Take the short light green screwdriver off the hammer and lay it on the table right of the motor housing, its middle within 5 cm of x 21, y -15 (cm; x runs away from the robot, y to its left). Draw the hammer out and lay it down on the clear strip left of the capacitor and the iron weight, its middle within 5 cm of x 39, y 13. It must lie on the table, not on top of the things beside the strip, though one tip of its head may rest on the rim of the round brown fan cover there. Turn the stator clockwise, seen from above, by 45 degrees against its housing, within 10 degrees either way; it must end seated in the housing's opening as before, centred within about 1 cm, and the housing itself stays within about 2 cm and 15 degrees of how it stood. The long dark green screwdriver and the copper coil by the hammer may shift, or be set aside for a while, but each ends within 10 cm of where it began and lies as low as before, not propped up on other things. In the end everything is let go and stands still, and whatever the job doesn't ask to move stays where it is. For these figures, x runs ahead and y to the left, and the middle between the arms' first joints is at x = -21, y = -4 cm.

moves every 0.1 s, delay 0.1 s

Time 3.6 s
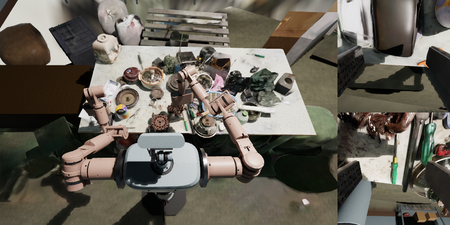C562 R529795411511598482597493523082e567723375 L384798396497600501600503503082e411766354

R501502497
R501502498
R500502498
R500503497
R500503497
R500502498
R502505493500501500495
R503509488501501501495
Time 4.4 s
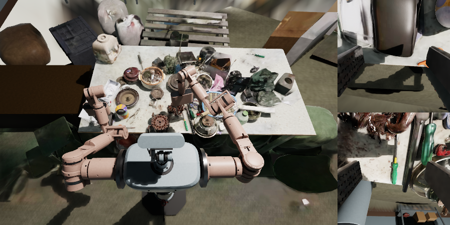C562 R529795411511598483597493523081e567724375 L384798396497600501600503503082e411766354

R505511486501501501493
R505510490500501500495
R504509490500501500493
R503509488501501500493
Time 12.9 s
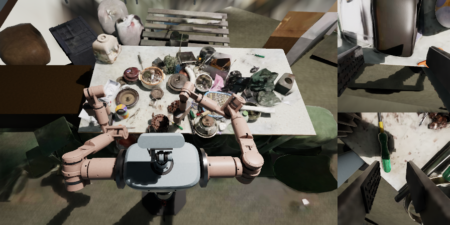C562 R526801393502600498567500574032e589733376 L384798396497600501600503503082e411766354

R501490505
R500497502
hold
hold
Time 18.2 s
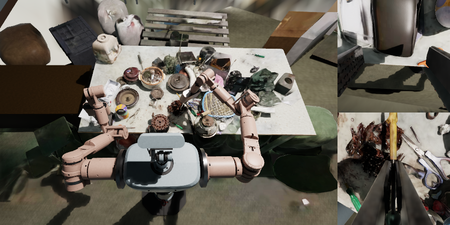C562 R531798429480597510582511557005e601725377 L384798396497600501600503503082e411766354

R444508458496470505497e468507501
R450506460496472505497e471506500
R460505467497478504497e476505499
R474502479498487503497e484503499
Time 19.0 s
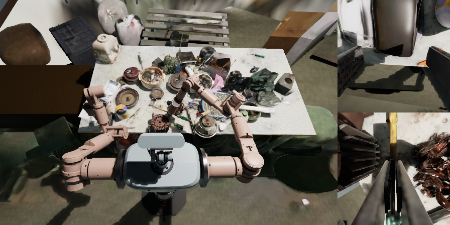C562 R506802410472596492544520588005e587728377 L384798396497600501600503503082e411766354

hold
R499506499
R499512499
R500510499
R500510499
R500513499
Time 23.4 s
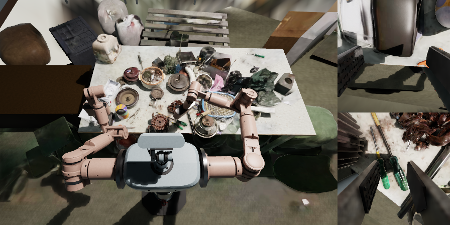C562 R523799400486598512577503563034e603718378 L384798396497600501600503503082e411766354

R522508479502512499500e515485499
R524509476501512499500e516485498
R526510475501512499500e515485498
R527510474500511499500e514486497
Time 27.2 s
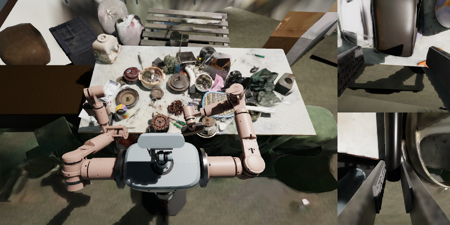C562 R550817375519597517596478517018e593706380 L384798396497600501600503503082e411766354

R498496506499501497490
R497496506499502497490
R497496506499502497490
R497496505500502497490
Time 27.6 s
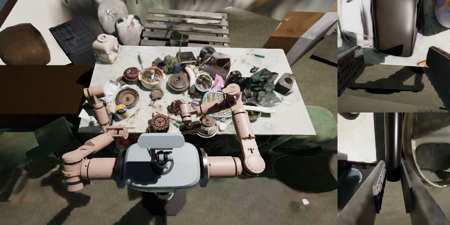C562 R550815377527595514595471515018e588706380 L384798396497600501600503503082e411766354

R499498503
hold
R499498500500502498490
R498496500500503497490
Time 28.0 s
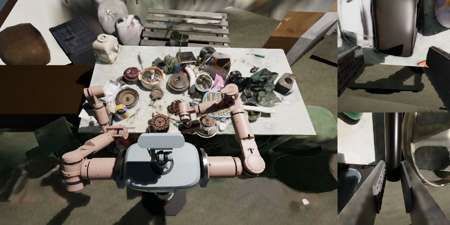C562 R549815378529595514594469513018e586706380 L384798396497600501600503503082e411766354

R497495500500504497490
R497495499501504497490
R497495499501504497490
R497495499501504497490e493508499
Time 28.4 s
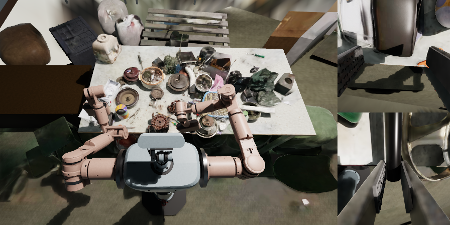C562 R548813378534593512593465508018e582706379 L384798396497600501600503503082e411766354

R498492500501504498490e497507500
R497489499501504500490
R498493499
R499497500
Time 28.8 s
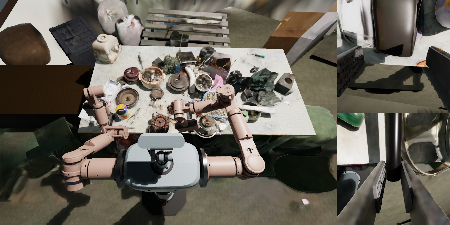C562 R547810377537592512593463503018e580707379 L384798396497600501600503503082e411766354

R500499500
R500500500
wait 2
R499491501501500502490 L501492501500500500494
R498483500502500505490 L502483502500500500494
R494474503502499510490 L504469504500500500485
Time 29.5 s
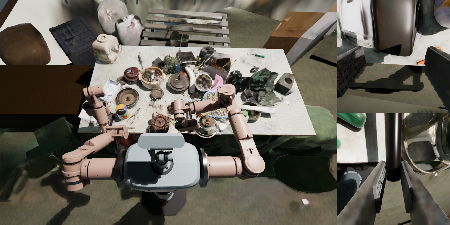C562 R547807377535593513594465503018e582705379 L385797396497600501600503503077e411764356

R490469505502496513490 L506458505500500500487
R487468509501494514490 L506454506501500500484
R485470510500492515490 L506455505501500500488
R485473510499493514490 L506465504501499500490
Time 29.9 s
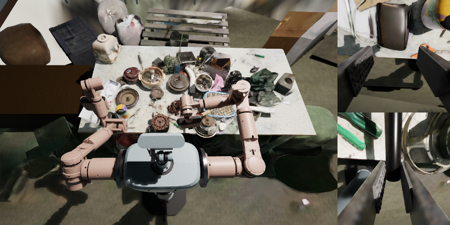C562 R543797378519597515598479508018e592697379 L386783398497600501600503503056e412756362

R493485506499497508490e521494497 L505483503500499500494e515480507
R499495503e507498499 L502495501e511491502
R494490503500497505490 L502492501
R493490503500496505490 L502492501
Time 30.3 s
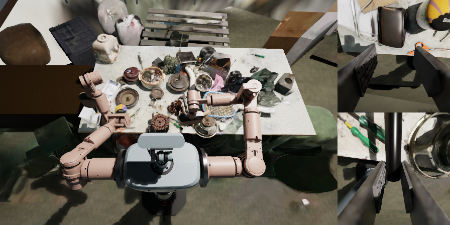C562 R539790381505599514599493514018e601693378 L387774398496600500600504504047e418746366

R497494503500498503490 L500496501
R499497501
R499497501500499501490
R498498501
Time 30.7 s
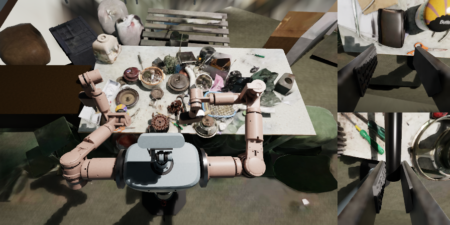C562 R537788382501599514599497517018e604692377 L388772399496600501600504504047e419745367

R498498501500499502490 Le506496500
R498498500 Le507496500
R499497500e503493498
R499498501500499501490e502492498
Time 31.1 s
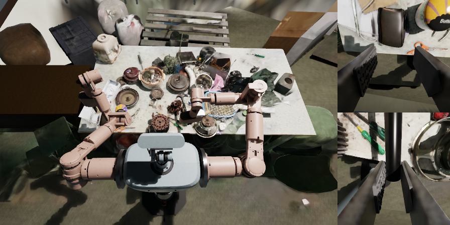C562 R537787382499599514598498518018e606692377 L388772398496600500600504504047e420744367

R499498502
hold
hold
hold
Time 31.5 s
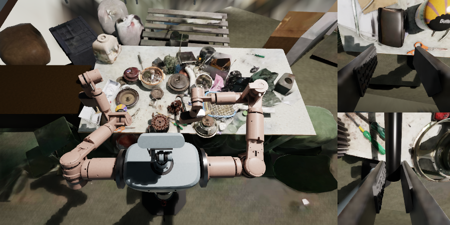C562 R537786382498599514598499518018e605690377 L388772398497600500600503504047e420744367

hold
R494499504500498501490e498501501
R480497514501496501490e486505503
R463495525503494501490e471510506
R448494530503491501490e458515507
R441495529502490500490e450518506
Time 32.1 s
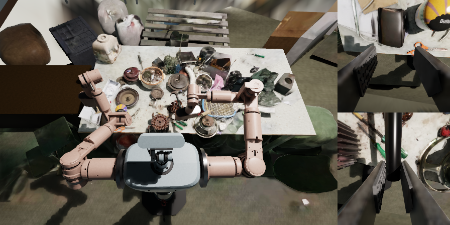C562 R527785390496599517597499525018e598693378 L388772398497600500600503504047e420744367

R439496524500490500490e446519502
R443499516498490500490e447519499
R452502507497492500490e453517496
R463503501497494500490e463513495
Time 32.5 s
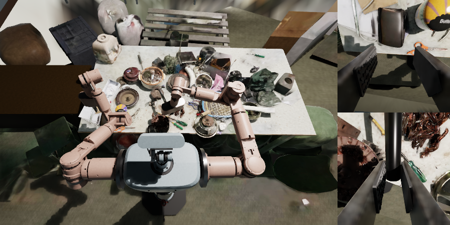C562 R504783399494599516592499540018e579700379 L388772398497600500600503504047e420744367

R477503498498496500490e476509496
R491502498e489504498
R498501499
hold
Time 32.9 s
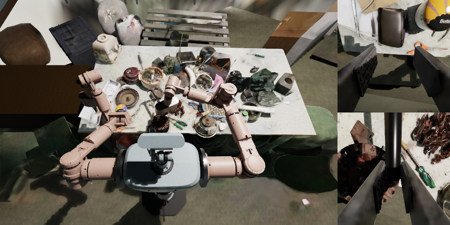C562 R496784399493599513590500544018e571703377 L388772398497600500600503504047e420744367

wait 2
L500499502e500500500
L501497507502500500500e499499501
L501495514504500501500e499499501
L502492521506501503500e499498502
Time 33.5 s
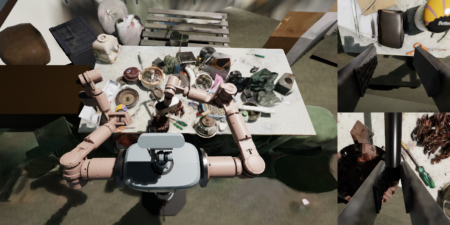C562 R496784399493599513590500544018e571703377 L388771400496600502600503504047e420743367

L505489528507501504500e498496503
L508486533509501503500e497495504
L511483537510501503500e497493504
L516480540511501503500e497492505
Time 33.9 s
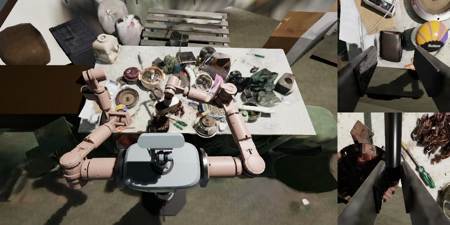C562 R496784399493599513590500544018e571703377 L391766412492599513600508504046e420741368

L522478543511502502500e496491506
L528477543511502501500e496491506
L534477542511502500500e496490506
L541478539511503499500e496491506
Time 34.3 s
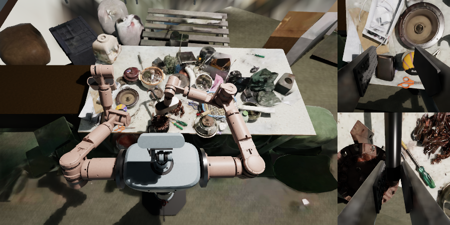C562 R496784399493599513590500544018e571703377 L401757430490595529600509505046e418738371

L546480535510503498500e496490505
L552482530509502496500e497489506
L556486525507502495500e497488506
L558490518505502495500e497488506
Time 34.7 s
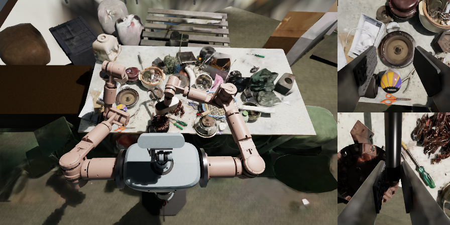C562 R496784399493599513590500544018e571703377 L418750443495591541600504504046e417734373

L559495511503501494500e497488505
L559501505501501493500e497488505
L557506499499500493500e498488505
L554511493496498493500e498488504
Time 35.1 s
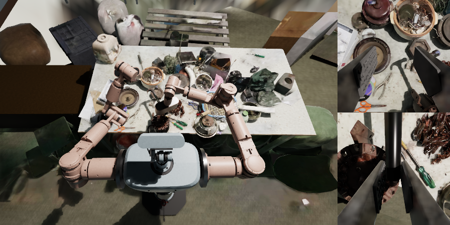C562 R496784399493599513590500544018e571703377 L446748448505589546600492504046e416729375

L550515488495497493500e499488504
L545518484494496494500e499490503
L539522481492495495500e499490503
L534523480491494495500e499490503
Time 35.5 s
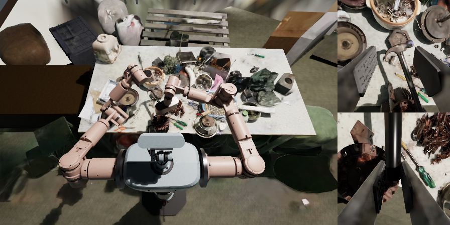C562 R496784399493599513590500544018e571703377 L464754444512591540598483510046e416725376

L528523479491493495500e498491502
L523523479492492496500e498492502
L518523480492492498500e499493502
L514521481492493498500e501493501
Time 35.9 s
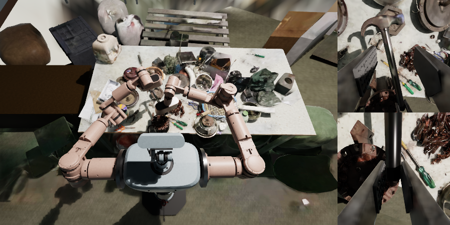C562 R496784399493599513590500544018e571703377 L478765435515595529594478525046e415721377

L511518484493493498500e500494501
L508516486494493499500e500495501
L505513489495494500500e501495501
L503509492496496500500e501497500
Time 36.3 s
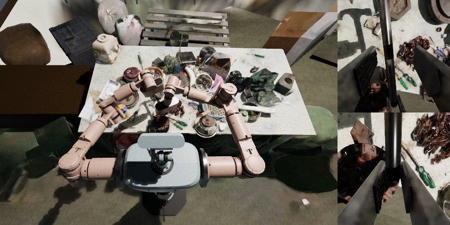C562 R496784399493599513590500544018e571703377 L483772428515597521591478536046e415719378

L502505496498498500500e500498500
L501502498e499499500
hold
hold
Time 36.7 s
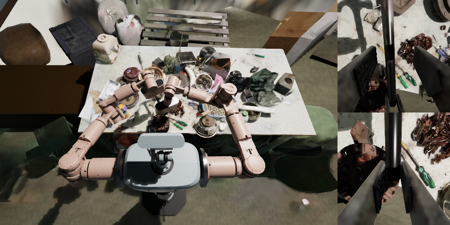C562 R496784399493599513590500544018e571703377 L484774427514597518590479539046e415718378

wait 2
R500496500
R500492500
R500491500
R500494501 Le508514496
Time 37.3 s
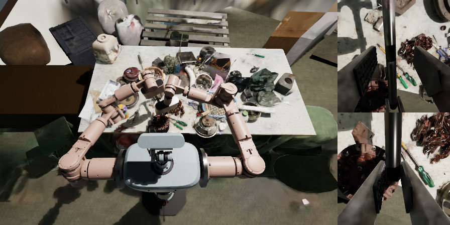C562 R496782399493599513590500544018e570702377 L483774427514597518589479540046e416718378

R499495500 Le510516495
R500494500 L502502498
R500493500 L502500499
R500494500
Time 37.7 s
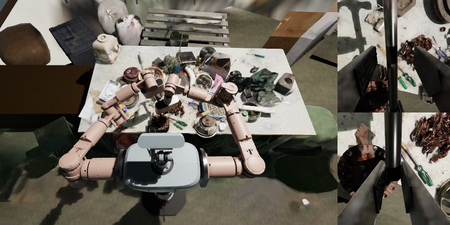C562 R496780399493599513590500544018e570701377 L483774427514597519589479540046e418721377

R500495500
R500495500
R500495500 Le503505498
R500496500 Le503506498
